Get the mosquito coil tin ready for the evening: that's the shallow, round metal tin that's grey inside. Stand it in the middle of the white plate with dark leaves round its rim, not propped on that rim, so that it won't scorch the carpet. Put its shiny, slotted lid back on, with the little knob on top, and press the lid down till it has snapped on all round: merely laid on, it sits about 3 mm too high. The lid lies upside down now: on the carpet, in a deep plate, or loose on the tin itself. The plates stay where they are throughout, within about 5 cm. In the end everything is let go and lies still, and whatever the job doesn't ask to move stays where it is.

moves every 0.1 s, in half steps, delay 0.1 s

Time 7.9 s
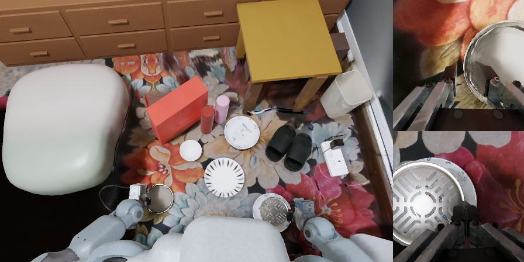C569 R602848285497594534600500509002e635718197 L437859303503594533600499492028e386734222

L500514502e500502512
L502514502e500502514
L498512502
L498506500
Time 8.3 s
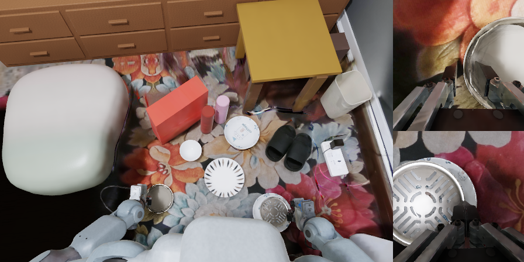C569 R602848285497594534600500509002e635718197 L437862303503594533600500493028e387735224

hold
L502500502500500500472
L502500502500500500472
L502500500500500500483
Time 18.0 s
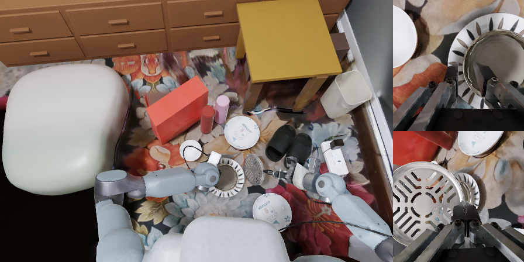C569 R569818324439571535576565503002e641716225 L518848332516594530591498459023e424744288

R482500500501500510500 L476456495498496486500
R480498501501500510500 L479460489495496479500e437464488
R467494502500502516500 L469456478492496469500e411450472
R460496501499502520500 L437456486492494469500
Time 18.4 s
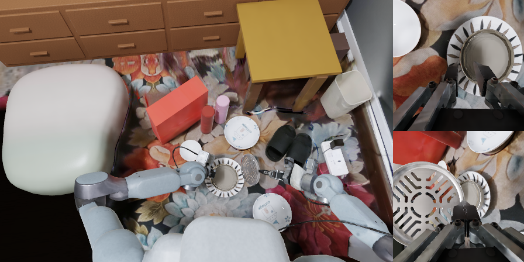C569 R564818324432565535570571503002e641717228 L513840329530592526591481462023e410737284

R462500499499502520500 L451454475493494465500
R464500499500502518500e494512515 L451454475493494465500
R464498499500502518500e494512517 L447456473490494466500
R464496501500502518500 L449456477490492466500
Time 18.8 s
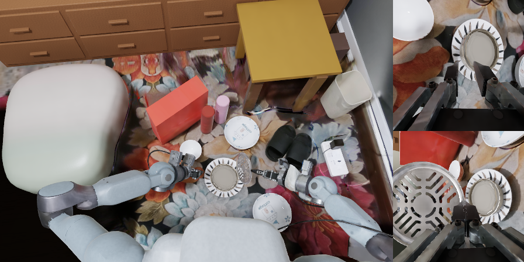C569 R554817324423553536558582502002e638722230 L501829325554581522583453469023e390724272

R461496503499502520500 L449458477490492466500
R462498501499502520500 L451460477490494466500
R464502499499502520500 L454460484490494466500
R464500497500502518500 L463464491490492468500
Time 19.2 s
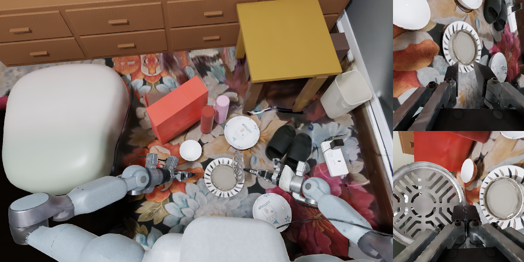C569 R546815325417541537545590501002e635727232 L493819319573566519568431476023e380715262

R466500500500502518500e486518516 L474466495492492469500e486490468
R464498499499502520500e486520518 L490468497492492467495e495504477
R464500501500502518500 L498470500490492466495
R463498503500502518500 L511472508490492468500
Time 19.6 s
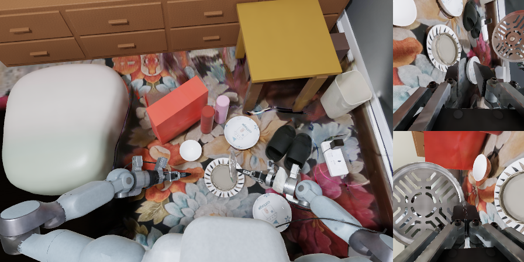C569 R538814325412529538532595500002e632733234 L491810318586546520549415484020e378714258

R464496501499502520500 L523472511490492468500
R464500499499502520500 L541472513490494466500
R464502497498502518500 L548476518490494466500
R466502498498502516500 L550476521490494468500
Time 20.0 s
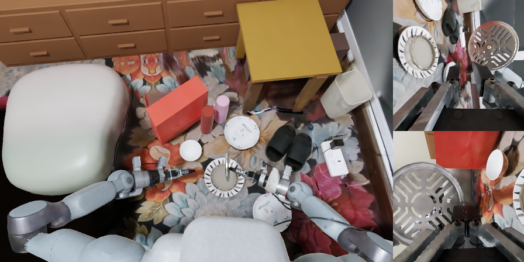C569 R530813326410517539518598500002e627739236 L500802321595524522527404492019e381721259

R472500498500502514500 L540482515491494475500
R478500497498502512500e486512516 L532488514494496481500e525540497
R490502497499500506500e496500518 L517496508497498490500e515528494
R492502499501500504500 L513494510497496490500
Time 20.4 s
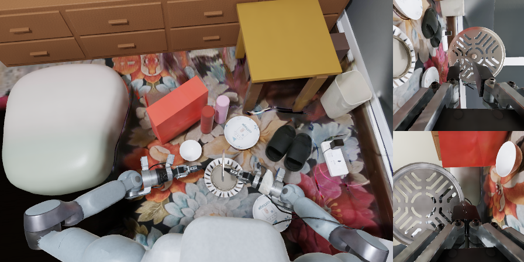C569 R525813325409510540510600499002e623742238 L507799323597512523513401497019e386728260

R490498503501502506500 L515494508497498490500
R486500498499500506500 L519494507497498490500
R490500497499500506500 L513494508497498492500
R494500499 L509496505497498494500
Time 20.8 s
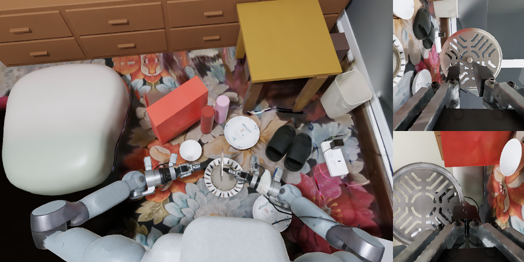C569 R523812326409506540506600499002e622743240 L510797325597505525506400499019e389732260

R492500499499500504500e498500512 L509496505497498494500
R492500497e498500514 L512496504497498494500
R492500499501500504500 L511496506499498494500
R496498501 L507496505
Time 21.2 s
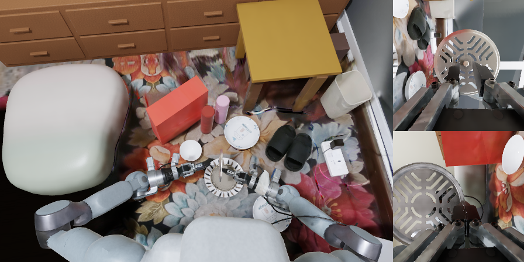C569 R521812326409503540503600499002e621744241 L513796325597500526500400501019e391734261

L501500504
hold
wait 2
L510500499
L523500497
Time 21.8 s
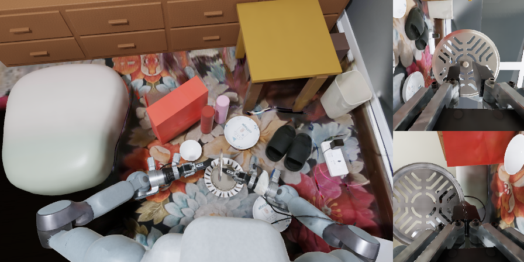C569 R521812326409502541502600499002e620745241 L513796326596500526500400500019e391735261

L527498493
L521496493
L513498494
L513500496
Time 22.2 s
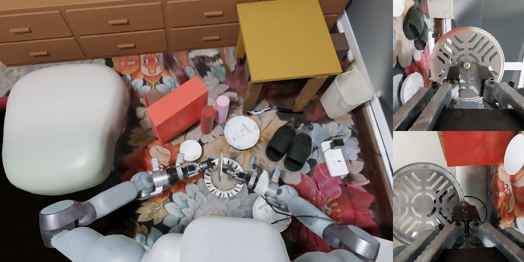C569 R521812326409502541502600499002e620745241 L517796325596500527500400500019e393736261

L515500496
L517498496
L517498496
L513498496
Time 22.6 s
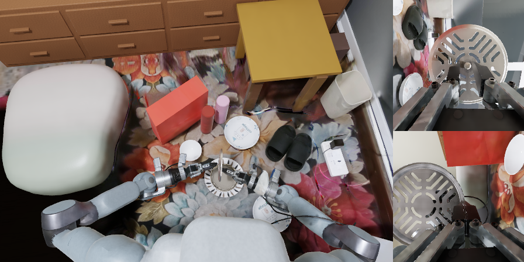C569 R521812326409502541502600499002e620745241 L520796325596500527500400500019e394737261

L506498497
hold
L500498498498500498481
L500500498498500498481
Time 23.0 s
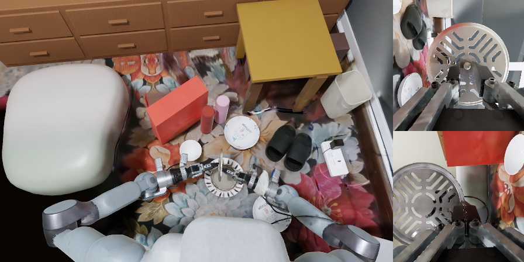C569 R521812326409502541502600499002e620745241 L521796325596500527500400500015e394738261

L501502496500500500489
L501502496500500500490
L500502498500500500490
hold
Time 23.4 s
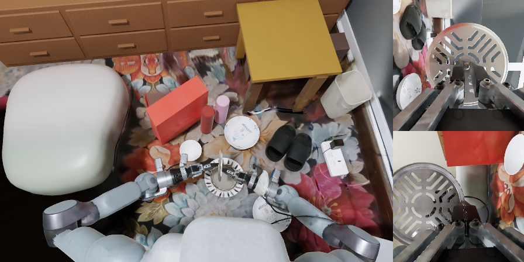C569 R521812326409502541502600499002e620745241 L521795325596499527499400501011e394738261

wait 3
R500500500500500500514
R500500500500500500514
R500500500500500500511
hold
hold
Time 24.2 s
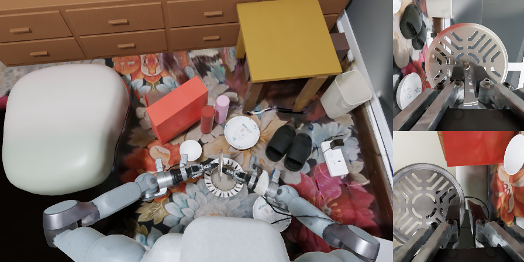C569 R521812326409502541502600499013e620744241 L521796325596500527499400501011e394738261

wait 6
R531502498501500496507 L484502502501502504490
R559502496501498492507 L469508504503504508490
R561506496501498492505 L469506508503502508490
R548508500502498482500 L487510508508504517490
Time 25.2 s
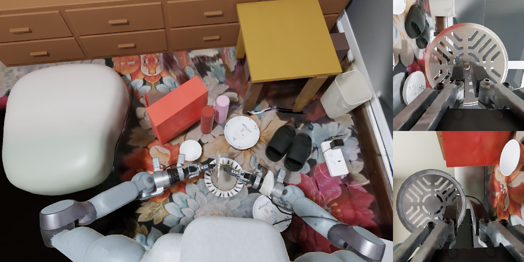C569 R528812325409505540505600500019e623741240 L517797325597503525503400500011e392736262

R543512496504494470500 L497518506512510528490
R551506499506494467500 L503514510514512530490
R546502500508494467500 L502516512514510530490
R543504498508494467500 L503516508514510530490
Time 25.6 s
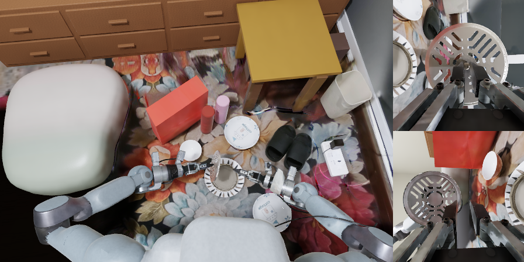C569 R539816324411525537528596504020e631732239 L516803326595523519526404490011e390731264

R544504500508494467500 L503516506514512530490
R545504498506492467500 L505514509512512530490e499492510
R544504500506492467500 L505516509512510530490e503496510
R545504498508494467500 L505514511514510528490
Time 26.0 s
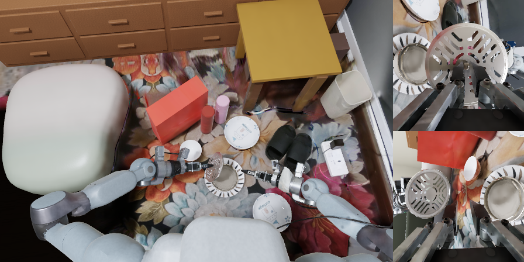C569 R549818324418545535551585511020e637723237 L516809328588544515547414479011e389728267

R545506496508494467500 L507516507514512530490
R547506496506494467500 L507516507514512530490
R544504500506494469500 L509514507514512528490
R545506498506492469500 L507516507512512530490
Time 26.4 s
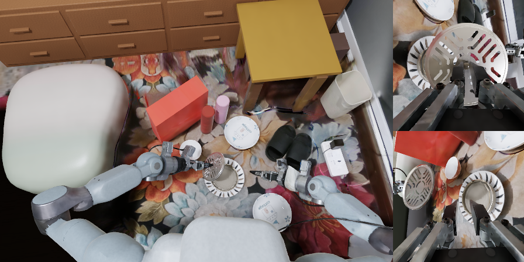C569 R559819324429562535569570517020e641715234 L516815329577562514562430466010e391728271

R545508496506492467500 L507516507512512530490
R547506496506494467500 L509516507514512530490
R545506496506494467500 L508518503514512530490
R545506496506494467500 L508518501514512530490
